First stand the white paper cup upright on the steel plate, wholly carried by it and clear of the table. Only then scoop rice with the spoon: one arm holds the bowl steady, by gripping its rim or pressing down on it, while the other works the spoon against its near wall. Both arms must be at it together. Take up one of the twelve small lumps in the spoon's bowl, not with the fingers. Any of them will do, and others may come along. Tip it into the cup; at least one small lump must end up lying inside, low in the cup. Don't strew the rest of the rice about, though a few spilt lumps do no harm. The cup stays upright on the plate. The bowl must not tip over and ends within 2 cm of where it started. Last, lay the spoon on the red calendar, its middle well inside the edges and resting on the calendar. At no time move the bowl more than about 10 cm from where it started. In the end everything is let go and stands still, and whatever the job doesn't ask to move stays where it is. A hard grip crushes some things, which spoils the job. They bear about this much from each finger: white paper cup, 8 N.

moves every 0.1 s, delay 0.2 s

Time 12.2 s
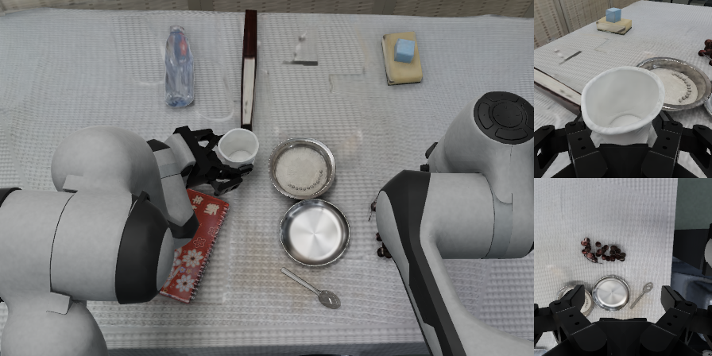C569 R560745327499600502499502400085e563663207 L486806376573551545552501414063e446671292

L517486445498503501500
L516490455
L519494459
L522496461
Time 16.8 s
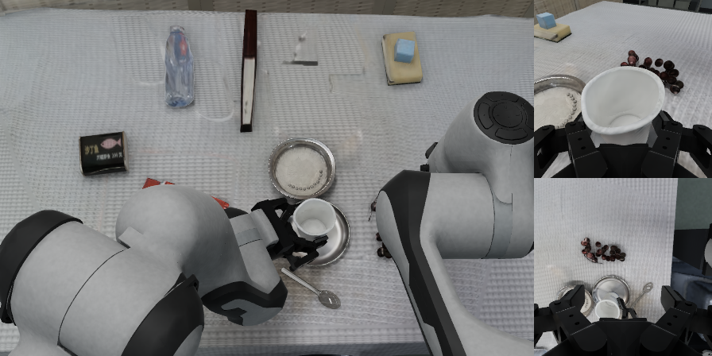C569 R560745327499600502499502400085e563663207 L522806340574553541549500413063e457665278

L498501498
hold
hold
hold
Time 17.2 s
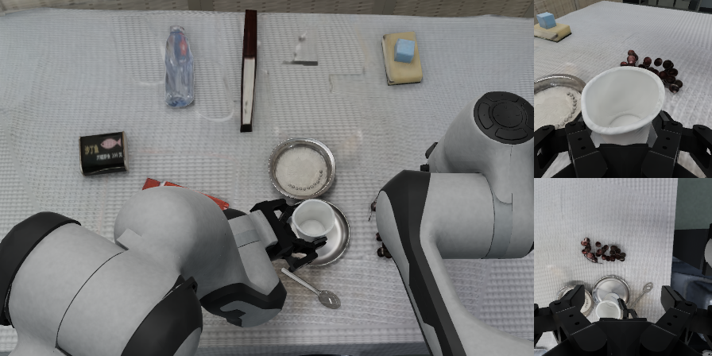C569 R560745327499600502499502400085e563663207 L521806339574553541549500413063e457665278

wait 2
L502502501
L502504501
L502511502
L503518503
L503525504
L503532504
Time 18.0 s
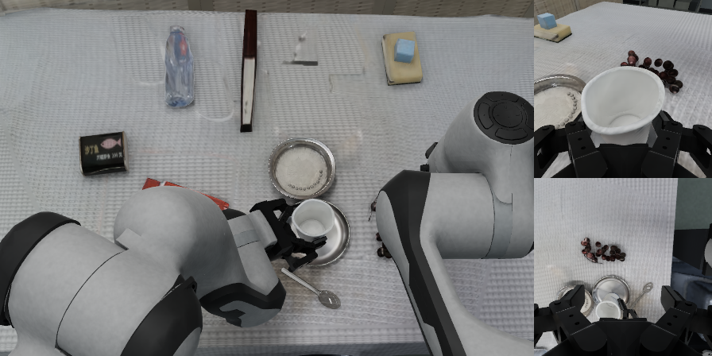C569 R560745327499600502499502400085e563663207 L521805339574553542549500413063e457665279

L502535503
L502535503
L503531504
L503526505
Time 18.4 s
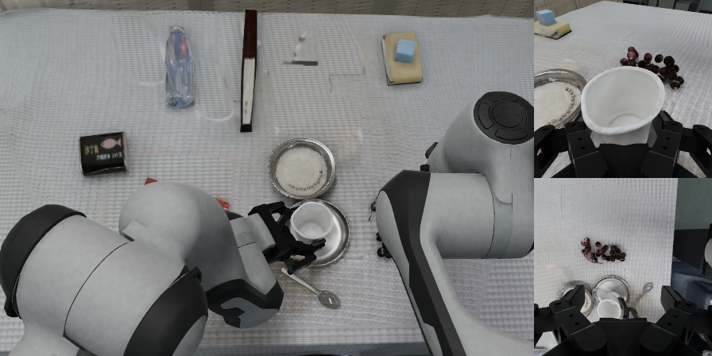C569 R560745327499600502499502400085e563663207 L521809339574552542549499413063e458667281

L504521505
L504517506
L504516506
L504515506
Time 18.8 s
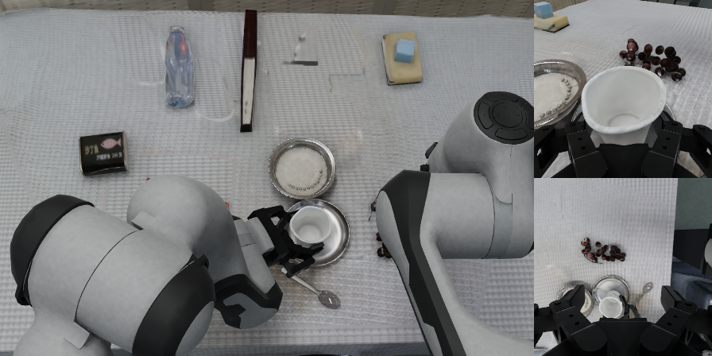C569 R560745327499600502499502400085e563663207 L520813338574553541549499413063e459669284

L504515505500500501522
L504515505500500501522
L504514505500500501522
L504513504499500501510
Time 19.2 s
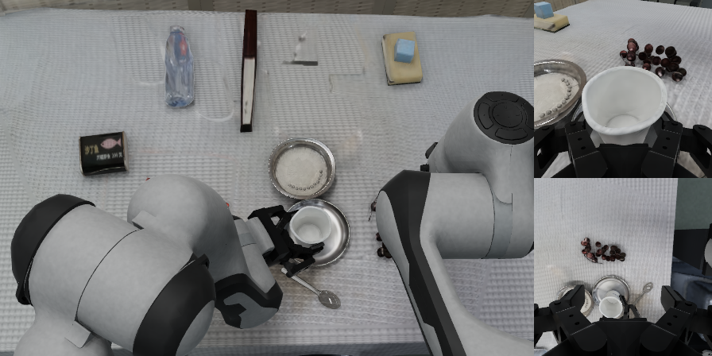C569 R560745327499600502499502400085e563663207 L520813339574552542549499413069e459669285

L499510501
L495504497
L485494492
L477485487
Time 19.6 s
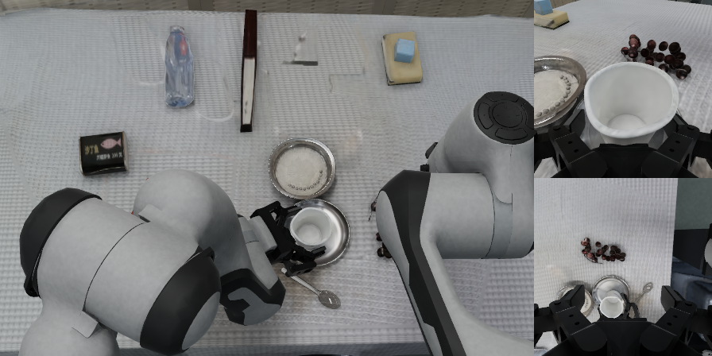C569 R560745327499600502499502400085e563663207 L521816340574553542549499413085e460671287

L469474481
L463461475500503500500
L465453472500507502500
L468449471498510504500
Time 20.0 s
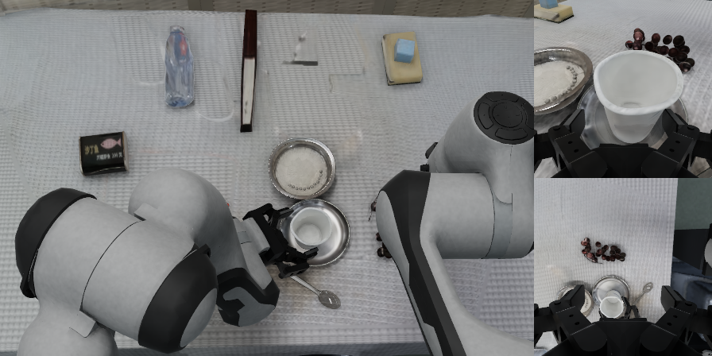C569 R560745327499600502499502400085e563663207 L516816339572554542551499414085e459670286

L475455471496513509460
L481463472494516513460
L485470473494518515460
L489477474494520517460
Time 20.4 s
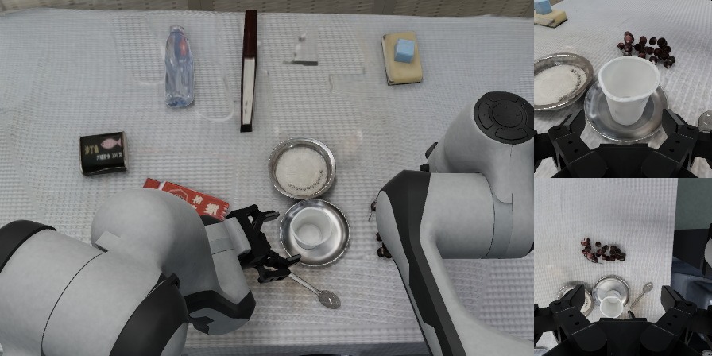C569 R560745327499600502499502400085e563663207 L509807334573559534543500409077e453663275

L492482473495520518472
L494485474496520519481
L497487475498519519493
L500488477499519520500
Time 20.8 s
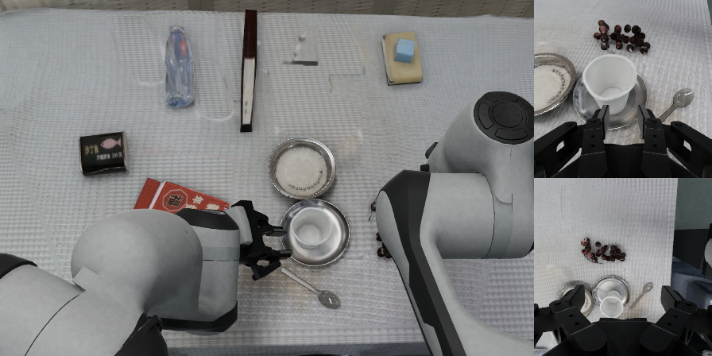C569 R560745327499600502499502400085e563663207 L507802328568571516524499403030e450659266

L501489478501519520500
L502489480502519520500
L503490482503519520500
L503490484504518519500
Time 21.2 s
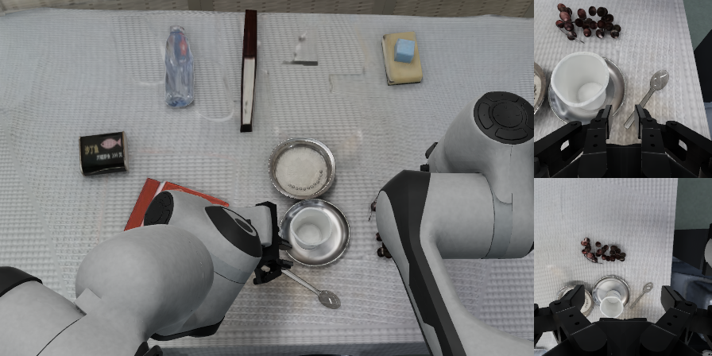C569 R560745327499600502499502400085e563663207 L508802322556583500503498400026e450658261

L504492487506518519500
L506493489508518518500
L508494492509518518500
L511495494510518517500
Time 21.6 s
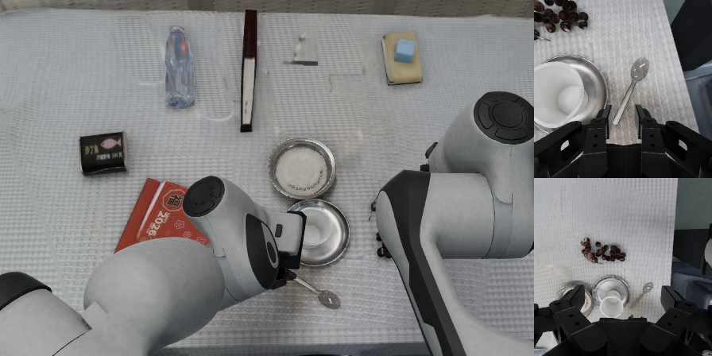C569 R560745327499600502499502400085e563663207 L510802317538592490482496402026e451657259

L512497495510518516500
L514499496511518516500
L515502497511518515500
L516506496510517514500
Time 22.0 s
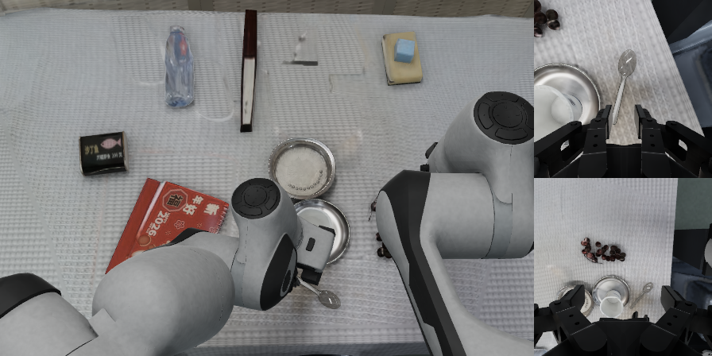C569 R560745327499600502499502400085e563663207 L513802314519598490463498407026e452657258

L514510497507513510500
L511512499505508507500
L507512501504505505500
L505511502504504504500
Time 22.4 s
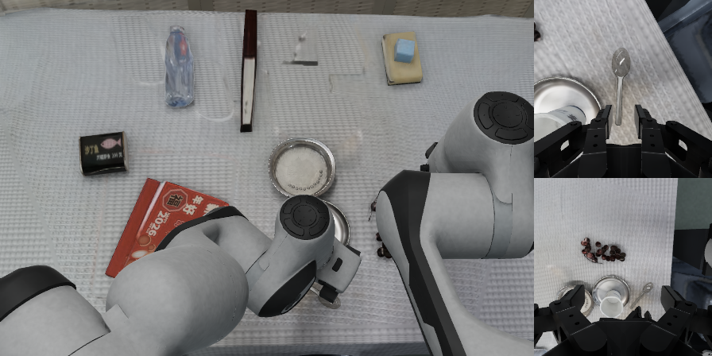C569 R560745327499600502499502400085e563663207 L516803313504600496448499414026e454658260

L505507503504502502500
L505506503504501501500
L505505504504500500500
L505506504504500500500
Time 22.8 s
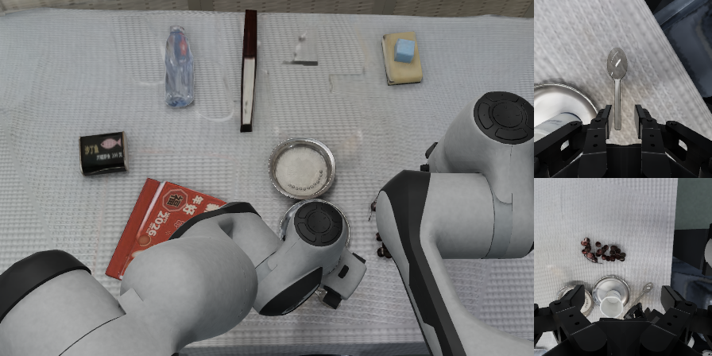C569 R560745327499600502499502400085e563663207 L516807312500600496445497417026e456660264

L505504504503500499500
L505502504503500499500
L505500504503500499500
L505498504504500499500
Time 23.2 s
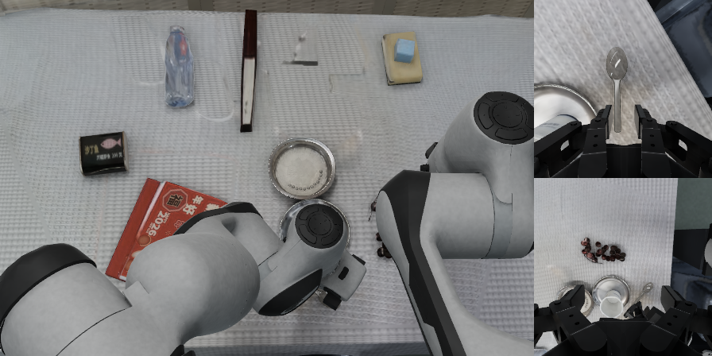C569 R560745327499600502499502400085e563663207 L516809312499600497445497417026e457660266

L505498504504500499500
L505497504504500499500
L504498503
L502499501
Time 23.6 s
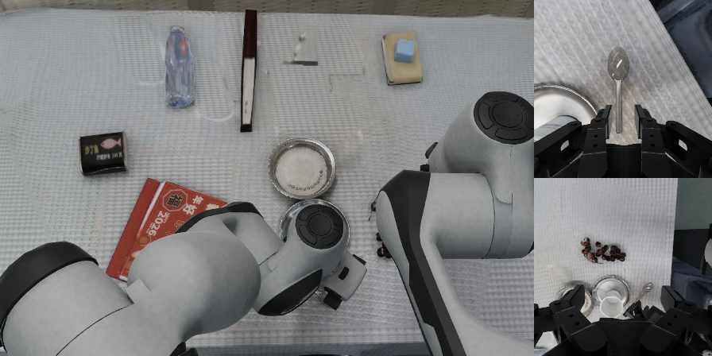C569 R560745327499600502499502400085e563663207 L517809313500600498445498417026e458660266

hold
hold
hold
hold
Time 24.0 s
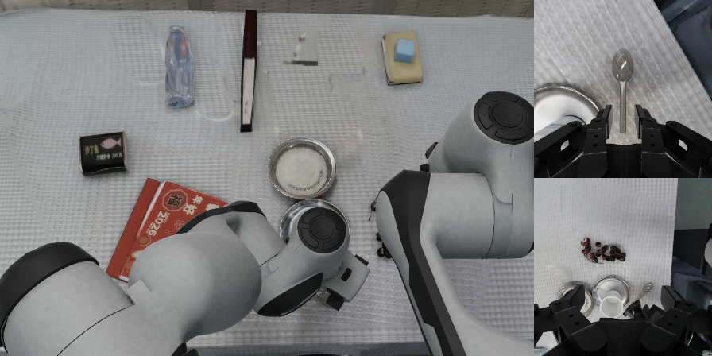C569 R560745327499600502499502400085e563663207 L518809313500600500445500417026e458660266

L500504499
L501508499
L502516498
L503523497
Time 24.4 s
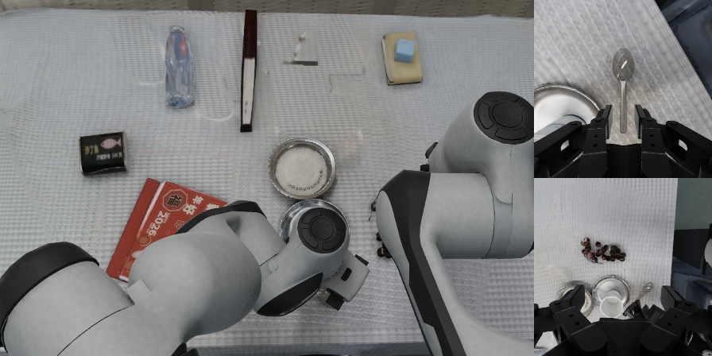C569 R560745327499600502499502400085e563663207 L518809313500600500445500417026e458661266

L503523497
L503522497
L504519499
L505515501
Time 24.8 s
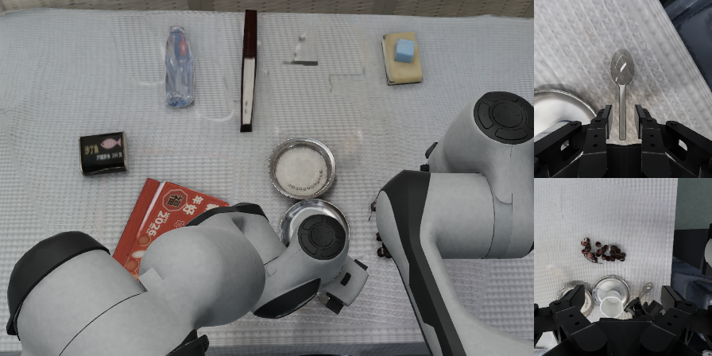C569 R560745327499600502499502400085e563663207 L518814312500600501445501417026e460662270

L505510502
L505508503
L504508503
L503507503
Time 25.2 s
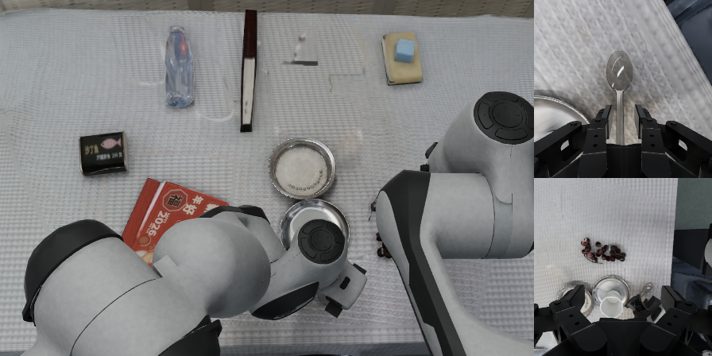C569 R560745327499600502499502400085e563663207 L518818312500600500445500417026e463665273

L503507502
L503506502
L503505502
L504504502
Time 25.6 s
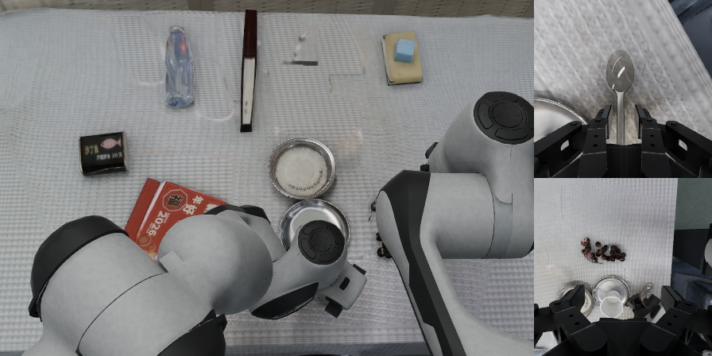C569 R560745327499600502499502400085e563663207 L518820312500600500445500417026e464666275

L504504502
L503504502
L503503502
L503503502
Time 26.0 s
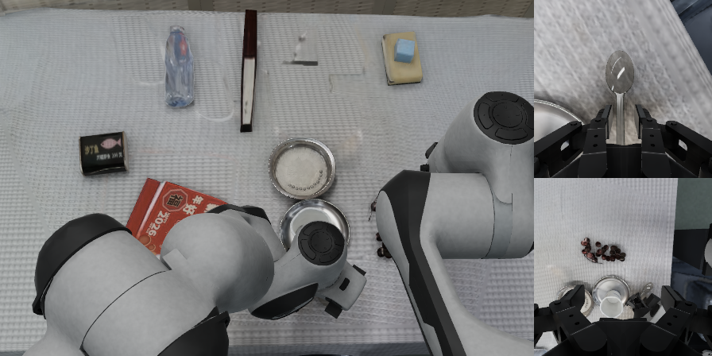C569 R560745327499600502499502400085e563663207 L518821312500600500445500417026e465666275

L503503502
L503503502
L503503502
L503503502
L503503502
L503503502
L503503502
L501501501
L500499500
L500499500500500500474
L500499500499500500474
L500499500500500500474
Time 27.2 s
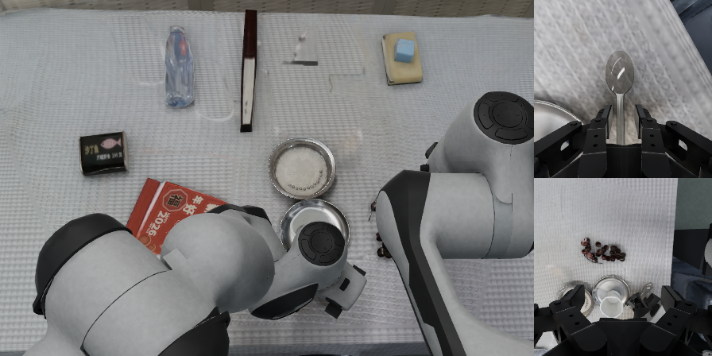C569 R560745327499600502499502400085e563663207 L518821312500600500445500417026e465666275

L500500500500500500488
L500500500500500500492
L500500499500500500492
L500500499500500500492
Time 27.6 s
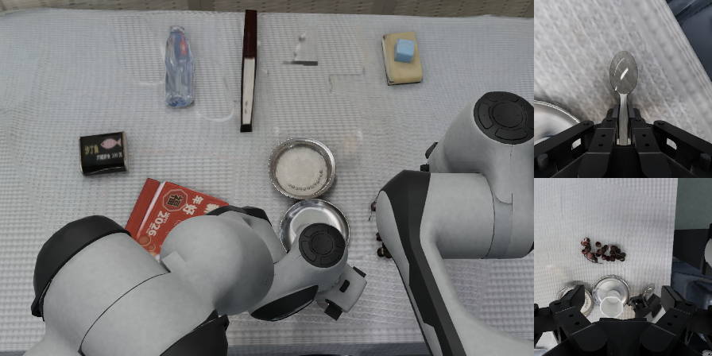C569 R560745327499600502499502400085e563663207 L518821311500600500444500417008e465666275

L500497499
L500495500
R498505506498502500460 L500485500
R495510511497504500460 L499475500
R491520521494508501460 L497464503501503501492
R487528532492511501465 L493454505501505502492
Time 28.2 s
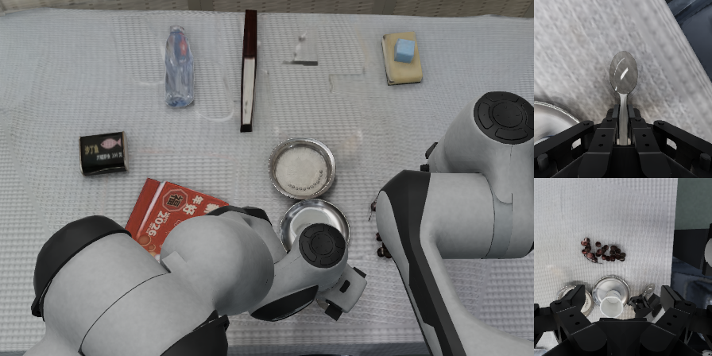C569 R560746327499600501498501400069e563662209 L519820311500600500444500417008e464665273

R484531538491512501480 L489451507502506503492
R482535543490512502491 L485450509503509504492
R481536545489513503500 L481452509503511505492
R482536547489514503500 L478454509504513505492
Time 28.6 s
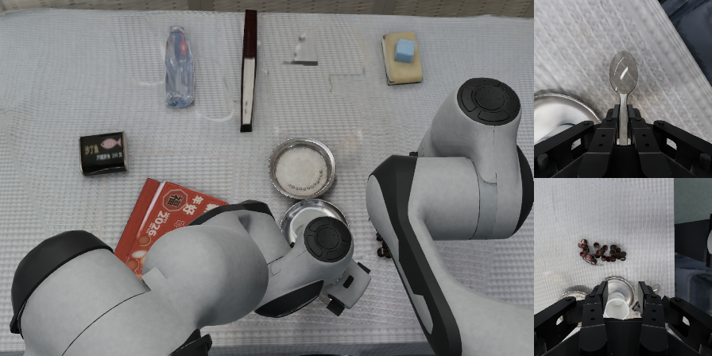C569 R557752333499600495488495401034e562659220 L518810314497600503440501420008e459661267

R486528538491511503500 L480464505502510504492
R486528538492511503500 L480466507503511504492
R485528539492512504500 L478468509504513505492
R483530541492513504500 L476466513505515506492
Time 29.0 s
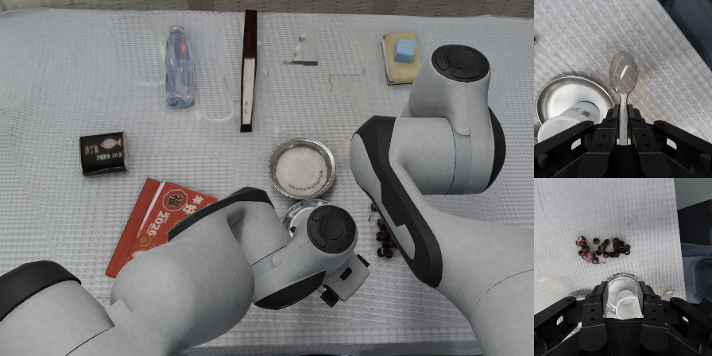C569 R554761341497599486479486403034e561655238 L515801318494600507432501426008e454658260

R486524535494511504500 L478472510504512505492
R485527536493511504500 L479475516505512505492
R484530538492512504500 L480479522506513506492
R483532541492514505500 L480481529506515506492
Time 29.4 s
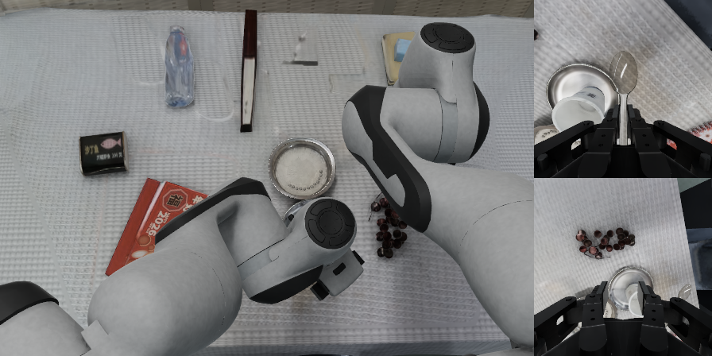C569 R550768350493598480469479407034e561656254 L512794322492599512424501435008e451657256

R485527534493511504500 L483484523504512505492
R485528535492511505500 L486485528505512505492
R484529536492512505500 L488486533506514505492
R482530539491513506500 L489487538507515505492
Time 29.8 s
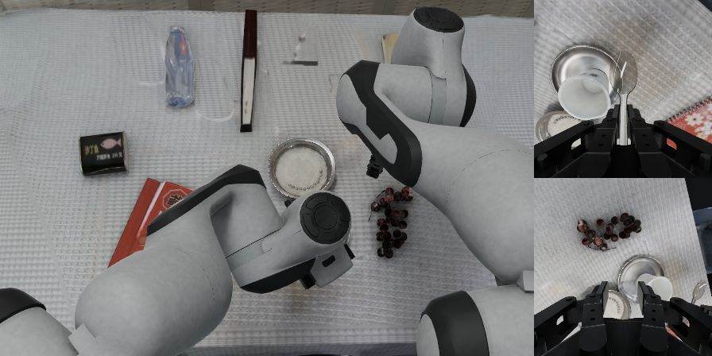C569 R546776358488596475460472413034e561659268 L508791329489598518417501444008e449656255

R485524532492511505500 L491490531505512504492
R485527533492511506500 L493494533504512503492
R484528534492512506500 L495498535504514503492
R483530538491513507500 L497500541505516503492
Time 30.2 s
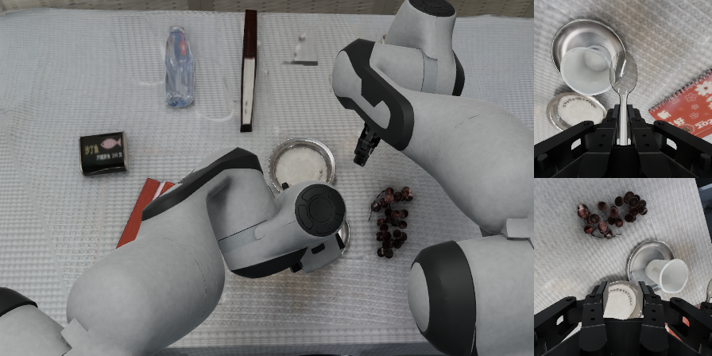C569 R542784367482593469452464420034e561665283 L505787339488595527410501456008e448656256

R486524531493511506500 L498502534504512503492
R485527533492511507500 L500504537504513503492
R484529534492512507500 L502506540505514503492
R482530535492512507500 L503505544506516502492
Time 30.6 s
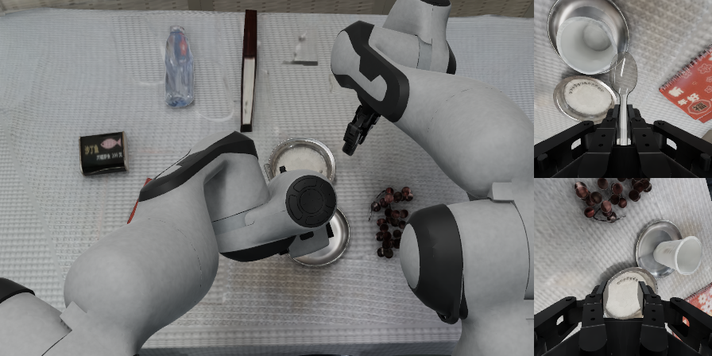C569 R539791375475591466446458427034e561672293 L503787347489593534406501466008e449657259

R482532531493511507500 L504509549507517502492
R482532525494509506500 L505512551507517502492
R483528518495508506500 L506513547507515502492
R486519512496505505500 L509515541506513501492
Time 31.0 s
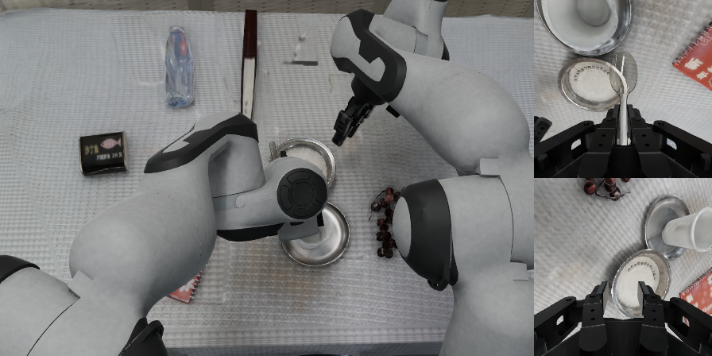C569 R535799382468588464441452435034e561680302 L503788358493590542402501482008e450659267

R489511508498504504500 L511515535505511500492
R492505506499503503500 L511513530505509500492
R493502504499503502500 L510510526504508500492
R494502504499503502500 L509507523504506500492
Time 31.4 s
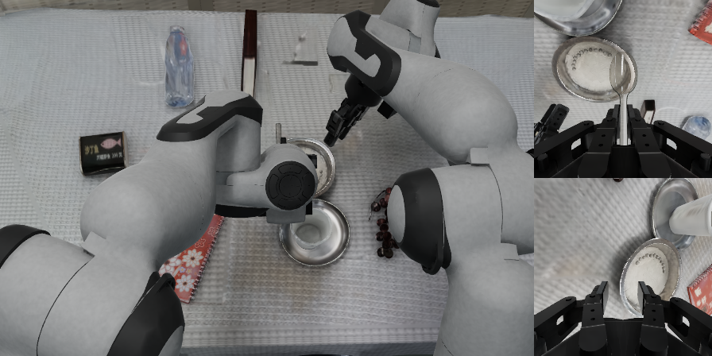C569 R532806384465586462440448439034e561686307 L505792369498587549400500496008e452663276

R494502504499503502500 L508503519503505499492
R494502504500502502500 L507501517503504499492
R495502504500502502500 L507501515503503499493
R495502504500502502500 L506501515503503499493
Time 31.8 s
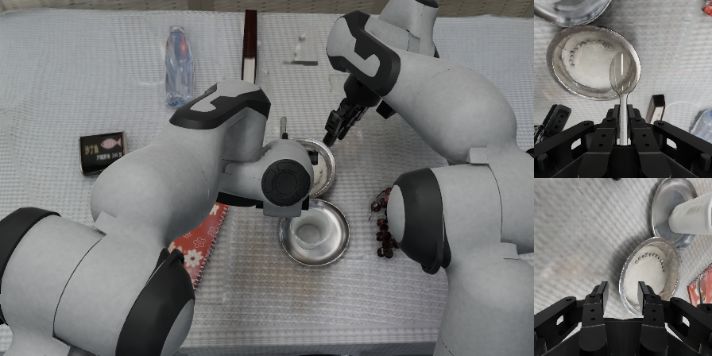C569 R532806384465585462439448440034e561686308 L506796373501586551400499503008e454666282

R495502504500502502500 L507502515503503499493
R496502504 L507501514503503500493
R497502504 L506500512
R499502503 L506498510
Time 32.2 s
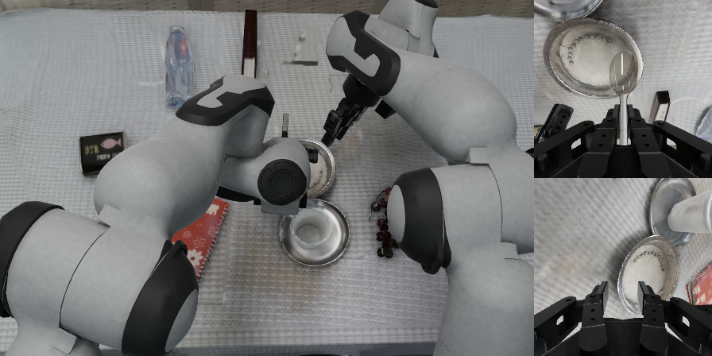C569 R531806384464585462440448440034e561686308 L506797376503585553400500507008e455667284

R500502502 L505497508
L504496507
L504496507
L503496506
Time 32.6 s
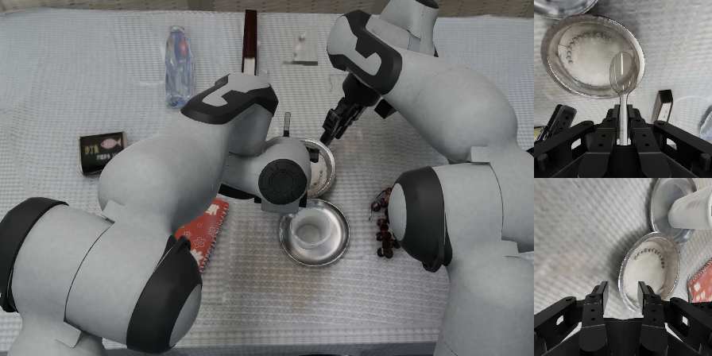C569 R531807385462585463439447441034e562687308 L507798377504584553400499508008e455668285

L502498504
L501500502
hold
hold
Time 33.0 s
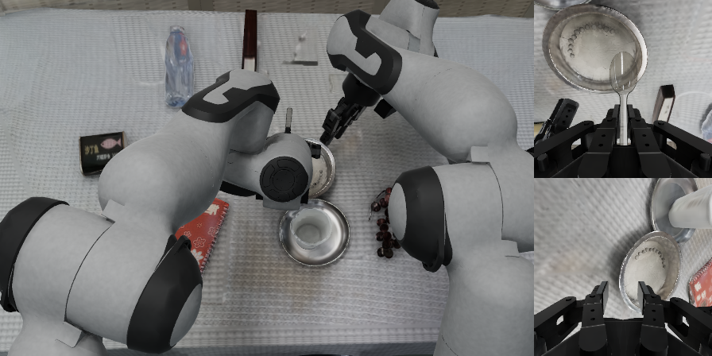C569 R530807385462585463439447441034e562687308 L508797378504584554400500508008e455668285

hold
hold
hold
hold
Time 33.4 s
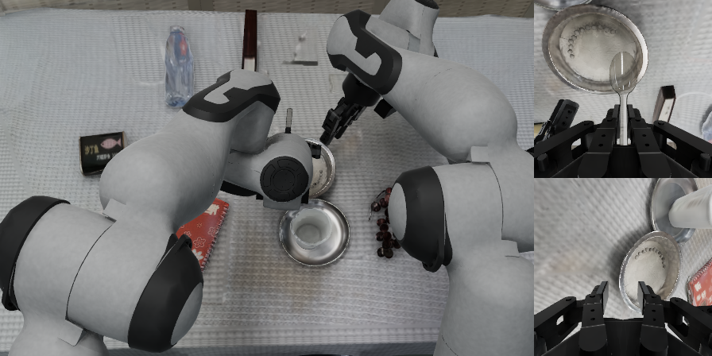C569 R530807385462585463439447441034e562687308 L508797378504584554400500508008e455669286

R499501499
R498504498
R495509495
R492515493
R491519491
R490521490
R491519490
R493516492
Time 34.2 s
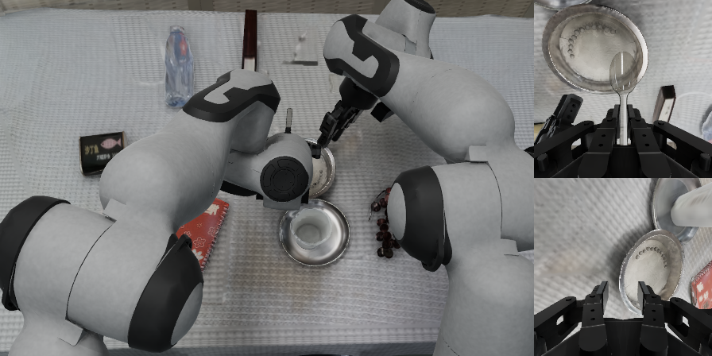C569 R529810384462585463439447441034e561688309 L508797378504584554400500508008e455669286

R495511493
R496507495
R497504496 L501500501
R498503497 L502502502
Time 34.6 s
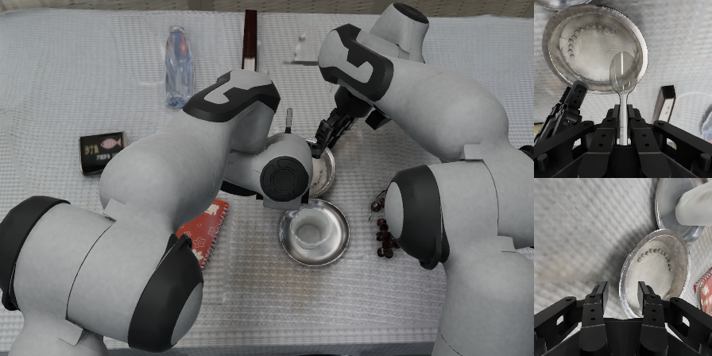C569 R527814383462585463439447441034e561689310 L508797378504584554400500508008e455669286

R498503497 L506506505
R498503497 L509511507
R498503497 L512516509501500499493
R499502497 L514520510
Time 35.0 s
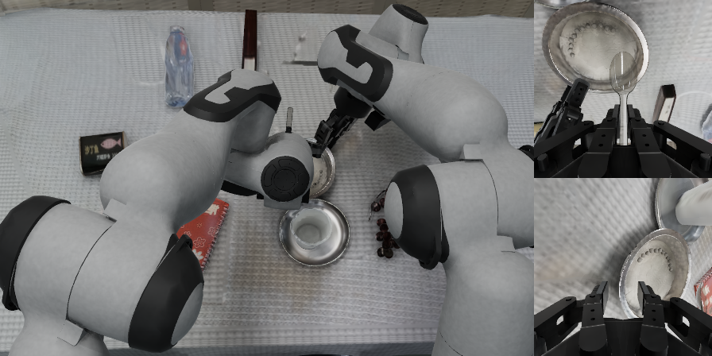C569 R527814382462585463439447441034e561689310 L508797379504584555400499508008e456669286

R501501498 L512518508
R502500499500500500466 L511517507
R503499500500500500466 L509514506
R503499500500500500467 L507511506
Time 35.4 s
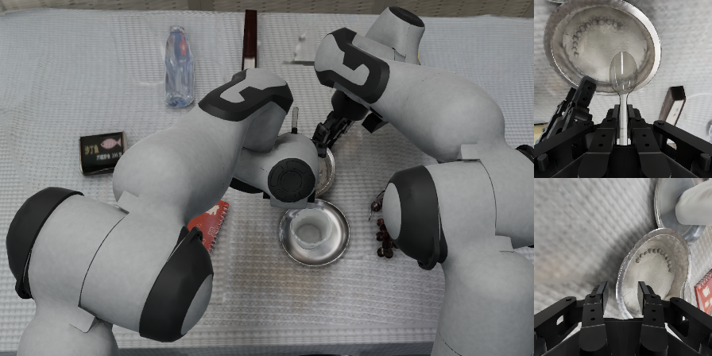C569 R526815382462585463439447441033e560689310 L512801381504583555400500508008e458672289

R502499500500499500482 L507510504
R501499500500499500488 L507510503
R501499500500499500488 L506509502
R501500500500500500488 L506509501
